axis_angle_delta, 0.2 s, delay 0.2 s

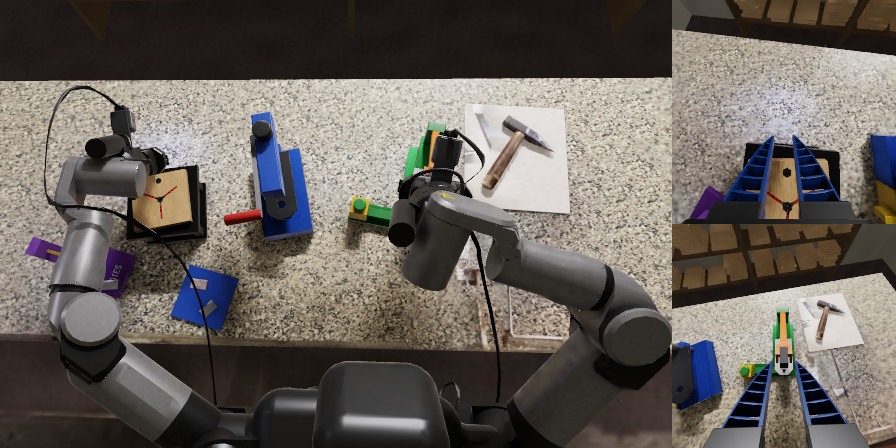R 470 -142 290, 63 -12 -76, -19 -98 0, 31. L 580 488 148, 53 16 -83, 23 -97 -3, 26. Camera 147 1 1083, 28 5 -96, 2 -100 -4

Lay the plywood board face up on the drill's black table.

right position: 0.0 0.0 0.0; gripper: 3.2
left position: -1.9 -1.8 -0.1; rotation: -0.55 0.82 -0.14 5.9; gripper: 2.7
